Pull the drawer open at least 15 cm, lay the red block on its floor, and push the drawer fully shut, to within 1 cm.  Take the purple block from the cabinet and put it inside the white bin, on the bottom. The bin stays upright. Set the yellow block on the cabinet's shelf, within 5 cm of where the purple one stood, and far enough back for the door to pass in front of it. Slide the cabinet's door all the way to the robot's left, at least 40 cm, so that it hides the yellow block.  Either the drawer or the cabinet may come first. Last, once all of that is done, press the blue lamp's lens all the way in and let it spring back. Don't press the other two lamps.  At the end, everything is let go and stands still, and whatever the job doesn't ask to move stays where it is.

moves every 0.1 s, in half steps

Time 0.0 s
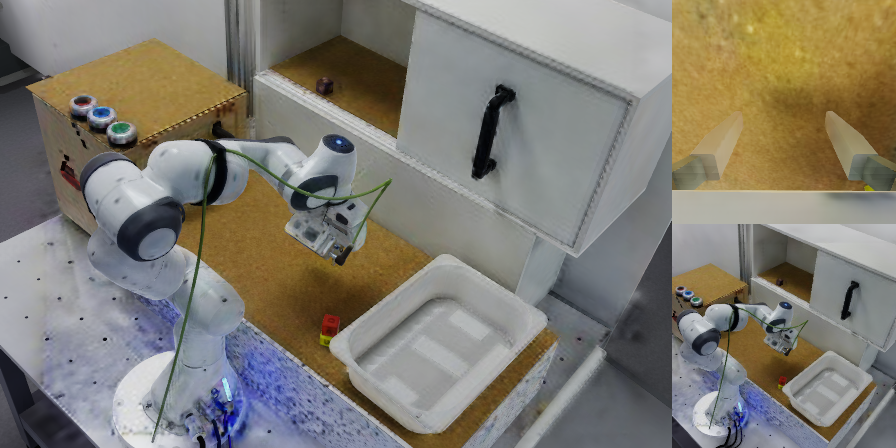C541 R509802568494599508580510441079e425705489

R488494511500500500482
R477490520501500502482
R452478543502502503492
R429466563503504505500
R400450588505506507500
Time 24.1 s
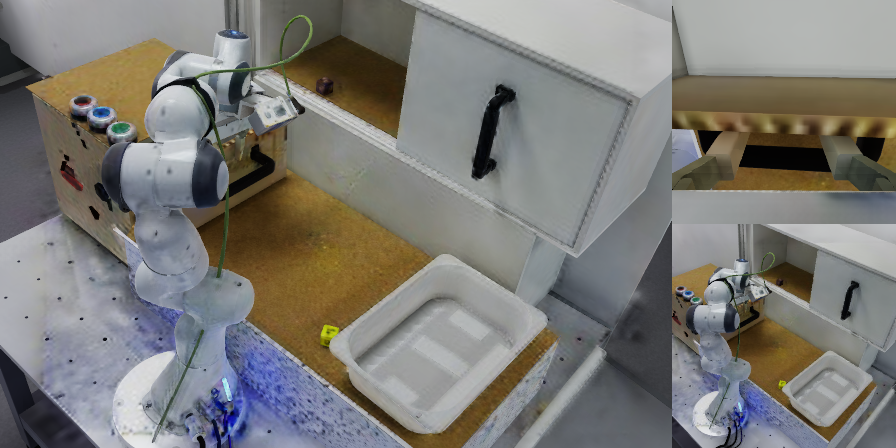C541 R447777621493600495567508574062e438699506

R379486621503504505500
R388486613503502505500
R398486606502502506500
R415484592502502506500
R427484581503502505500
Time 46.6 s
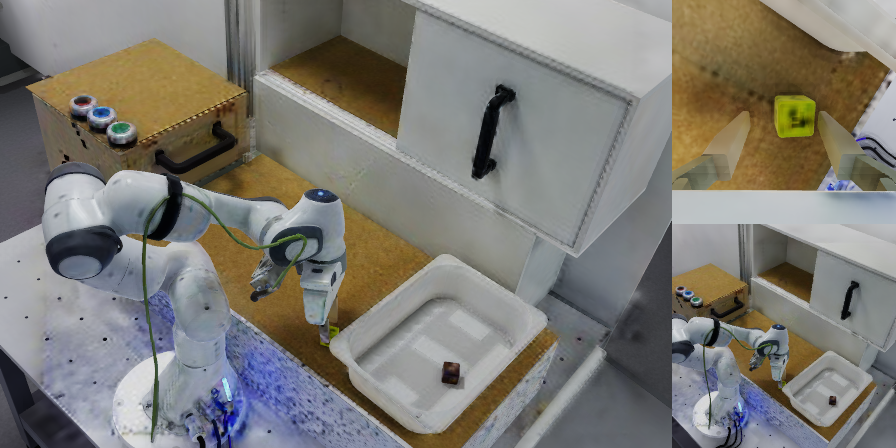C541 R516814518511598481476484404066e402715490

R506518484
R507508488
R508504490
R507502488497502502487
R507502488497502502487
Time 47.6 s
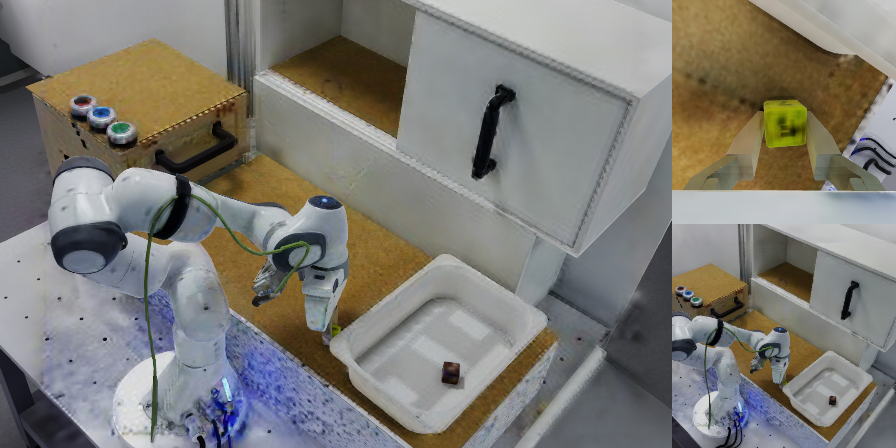C541 R517816516509598480474483405037e405712491

R500498500500500500463e505502489
R498498501500500500464e501504487
hold
R498500504
R498500504
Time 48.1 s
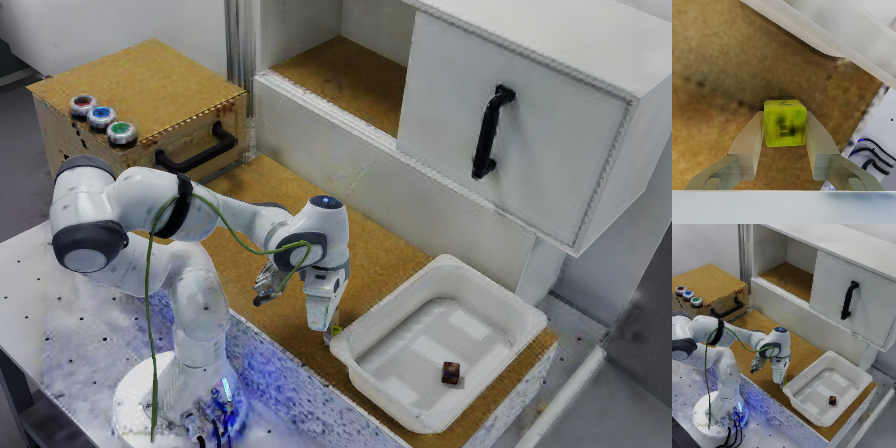C541 R517816515509597479474482405036e405712492

R496500505
R496498505
R496498505
R497498502
hold
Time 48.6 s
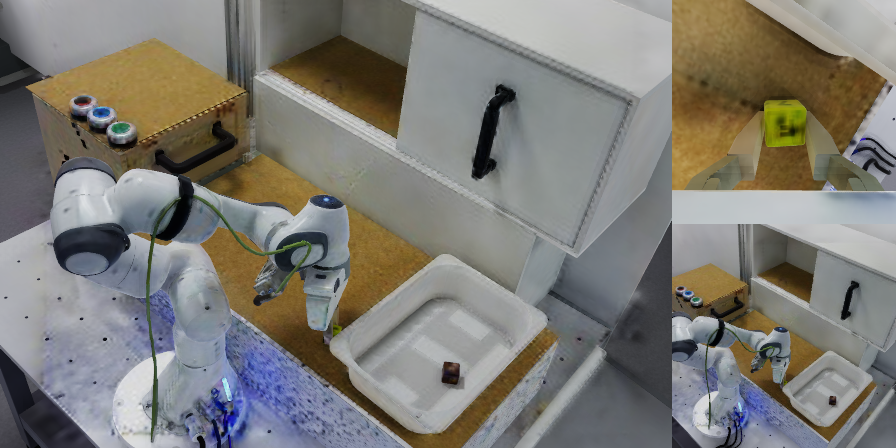C541 R517816516509598480474483405036e406712490

hold
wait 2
R501480504
R504462509500498500490
R508428526501496502490
R511400541503494505490
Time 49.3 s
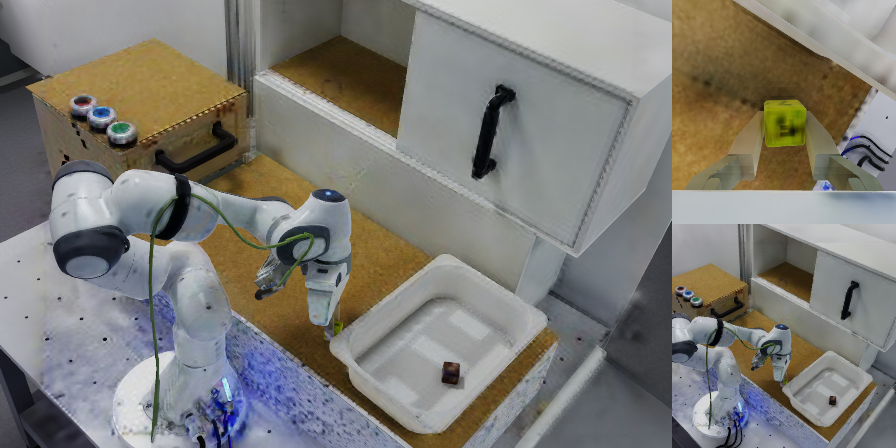C541 R518811516508597479475481405036e406713488

R503384578505484504490
R495380610507474500490
R479392640508464497490
R469406657508460497490
R462418664508458497490
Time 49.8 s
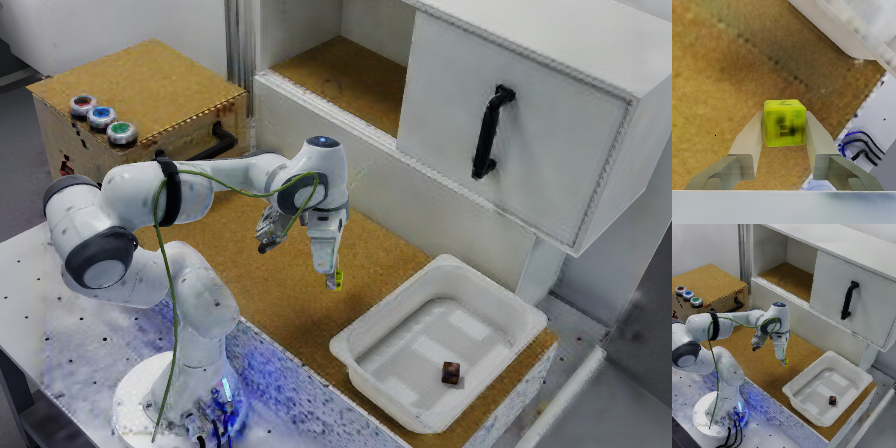C541 R517791534512598482487484402036e407715483

R460424665507456495490
R461426667507456495490
R463426669506458498490
R465428672504458499490
R469430674503458501490
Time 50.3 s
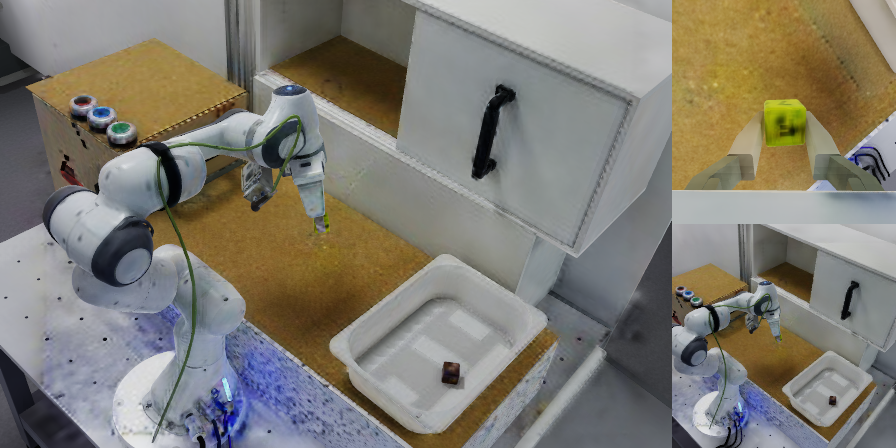C541 R508774566524597492513489402036e414713480

R471434680501456502490
R472436682501456502490
R472436686501456502490
R473436688501456502490
R473438691503456501490
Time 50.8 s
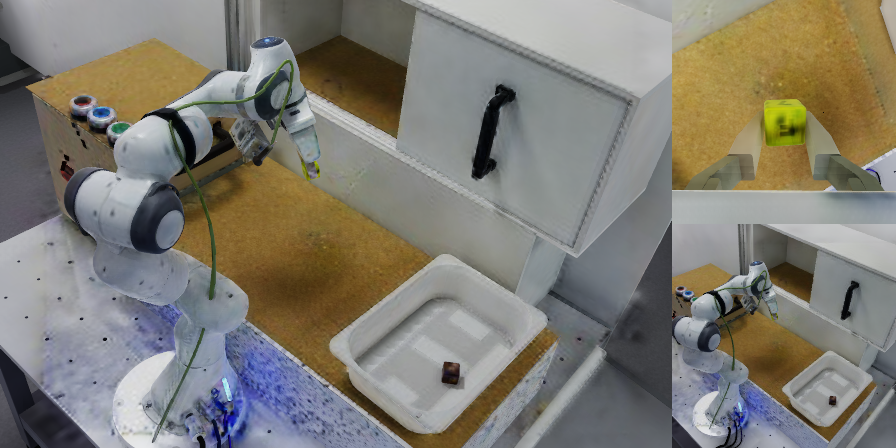C541 R501759595531595501537489408036e424705489

R472438693503456501490
R475442697504454502490
R479446699504454502490
R490456705503452501490
R501466710503452501490
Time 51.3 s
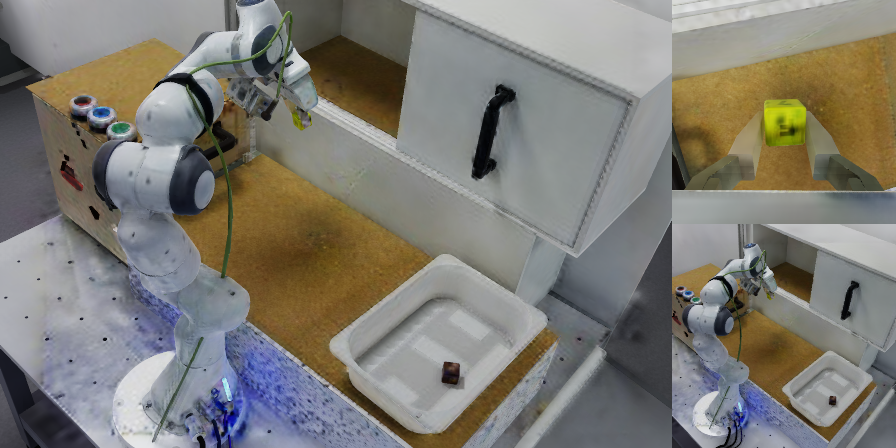C541 R494745626533594512559489420036e434700506

R519482715502452499490
R531492716502454496490
R546506706502456496490
R552516697502458496490
R553530672502462496490
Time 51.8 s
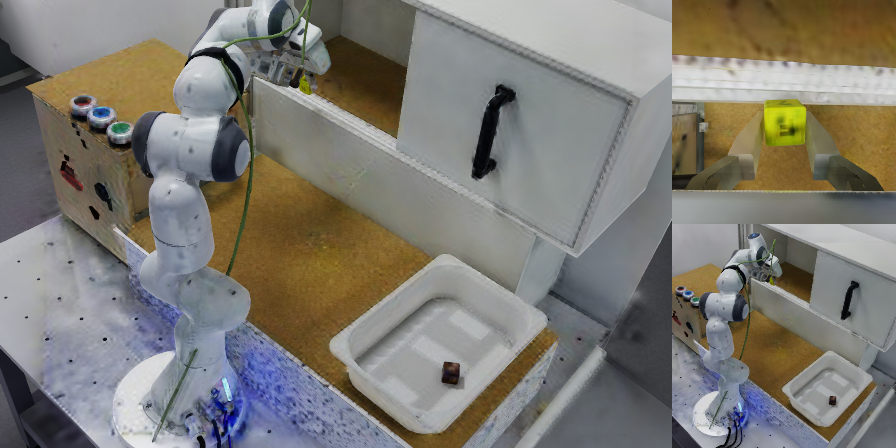C541 R498741658532592522577488437036e446700528

R552538654502466496490
R546550624502474499490
R541558603500482500490
R535556576501488502490
R529554560501492502490
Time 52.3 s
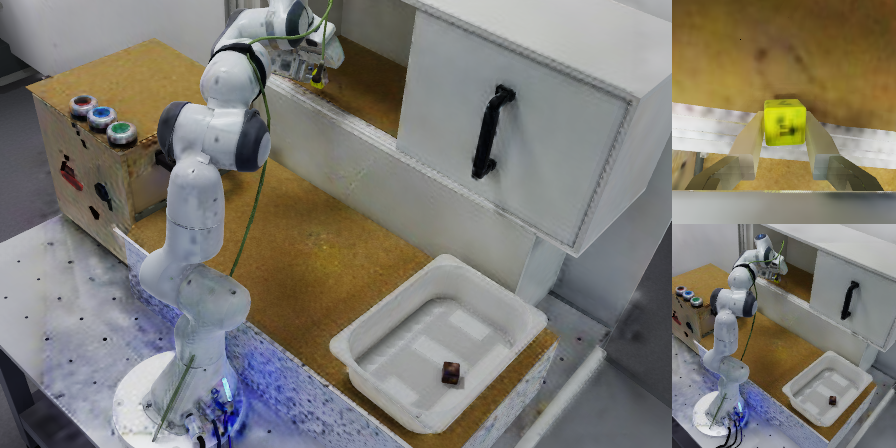C541 R504747673531591526582487445036e454704542

R522540543501492502490
R517528532501492502490
R514520527501494502490
R514518524500494500490
R514528524500494500490
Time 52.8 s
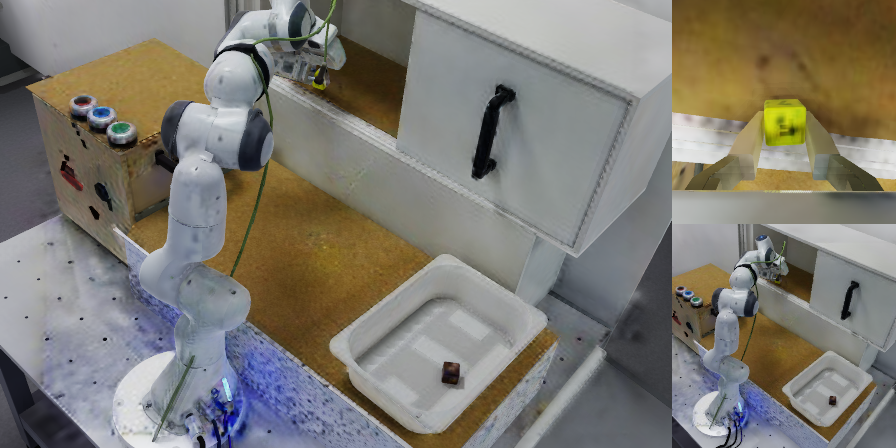C541 R505749676531591526583487445036e455705544

R511536524500494500490
R511542524501494502490
R509542520501494502490
R509536516
R508530512
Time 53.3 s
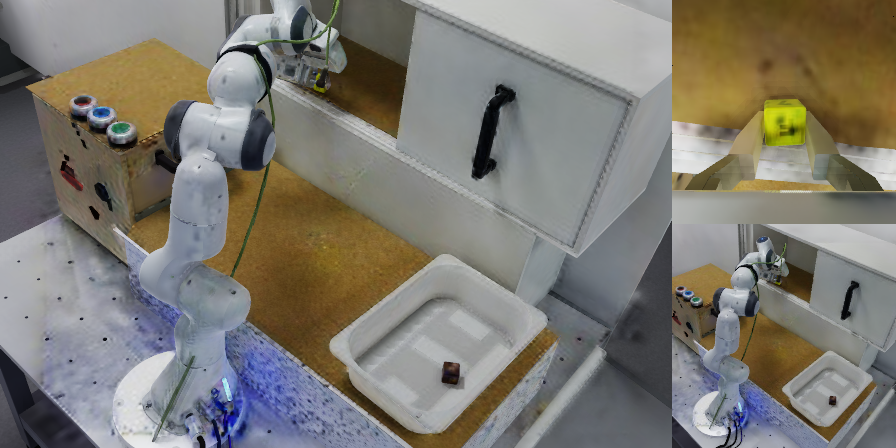C541 R506753678531592526583488446035e456706546

R507524507
R506522505
R508520504
R507516500
R504516499
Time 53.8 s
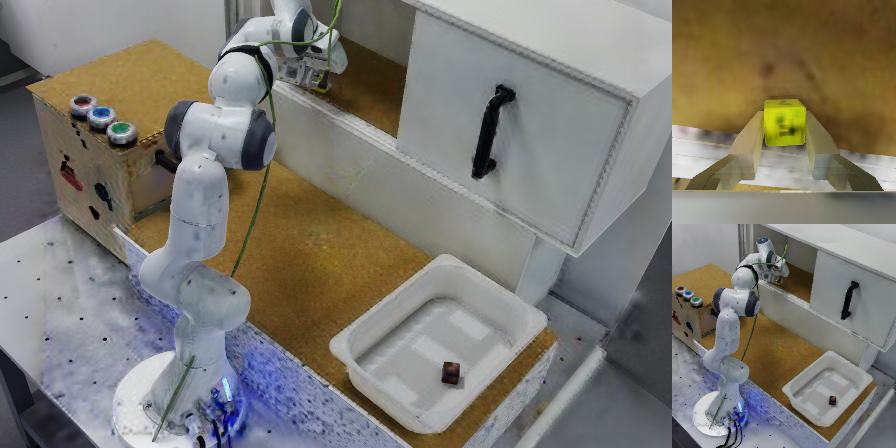C541 R506753679531591528584488447035e456706546

R503516498
R503516498
R503516498
R501510497498500501525
R499504498498500501525
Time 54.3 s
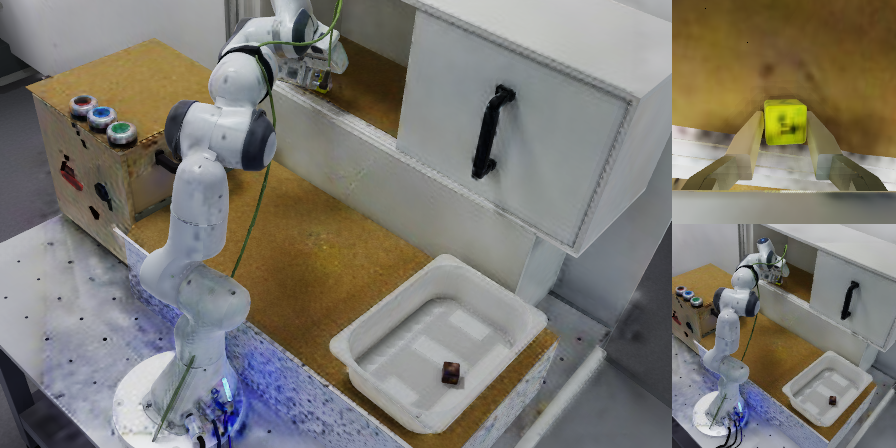C541 R506754679531591528584488448048e456706546

R499502498498500501511
R498496501498500501493
R496496501498500501495
R497496499
R497496499
R497496499
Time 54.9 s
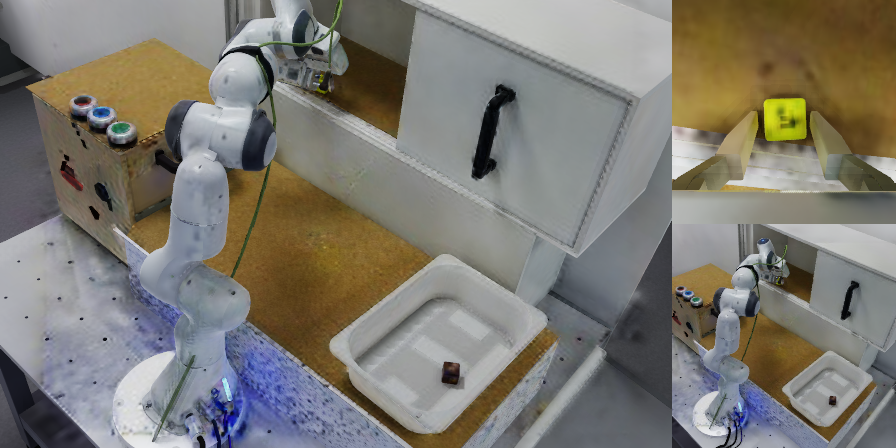C541 R506754679531591528584488448050e456706546

R488482489498500501520
R480470477498500501520
R463446453500502500509
R450422430
R454404391504502499500
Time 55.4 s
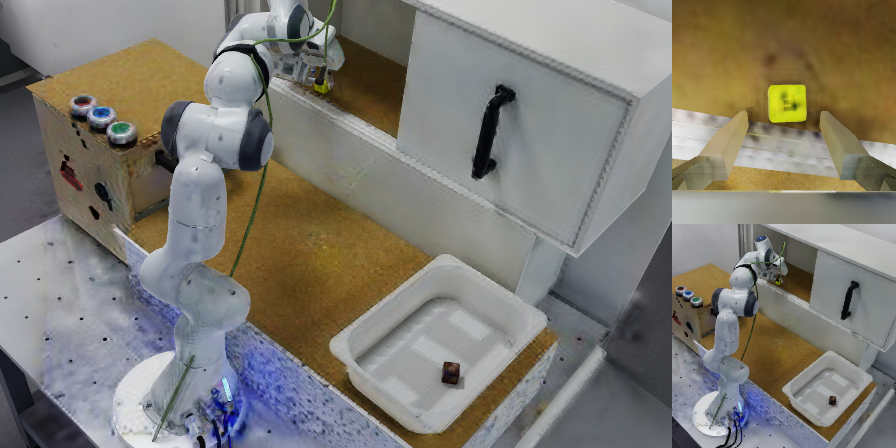C541 R503749676531591527584486448069e454704542

R459400356507504500500
R491416324512506499500
R518436303513506498500
R543456296515506497500
R555468300518506498500
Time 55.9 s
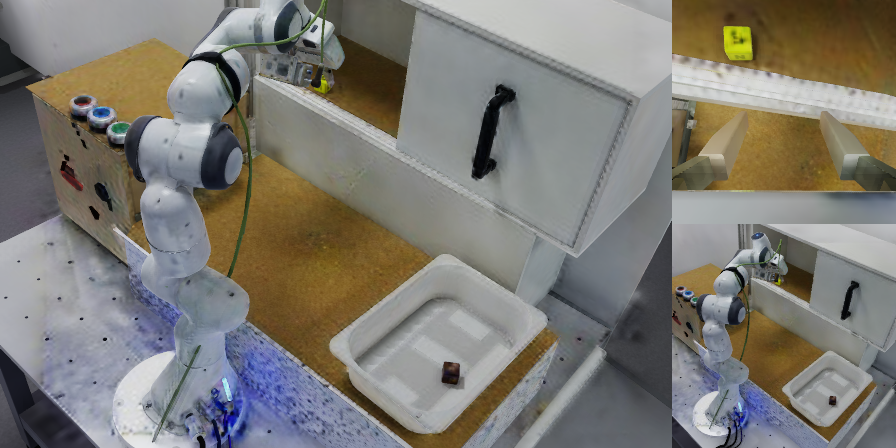C541 R504734651534589530583487446069e443699521

R563474309521506498500
R566476317521506498500
R574476328522506497500
R580476337523506499500
R589478347523504499500
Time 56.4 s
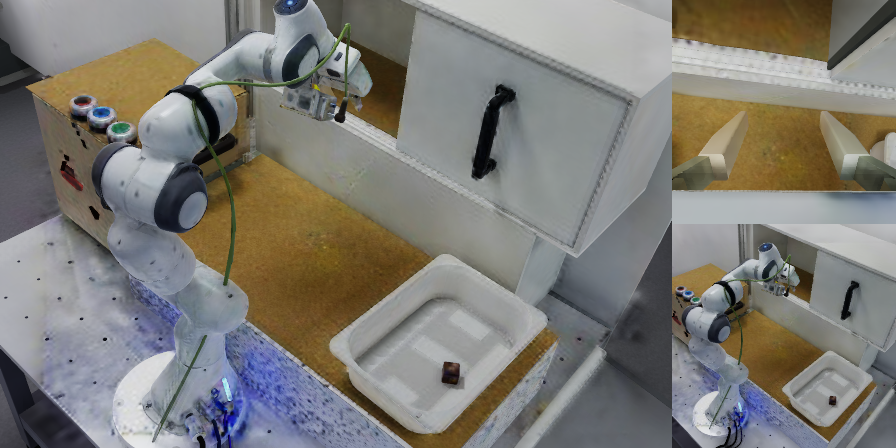C541 R522728615539585535580488441069e432702497

R598478356523504499500
R607480366523504499500
R613480374523504499500
R616480379523504499500
R618478383523504499500
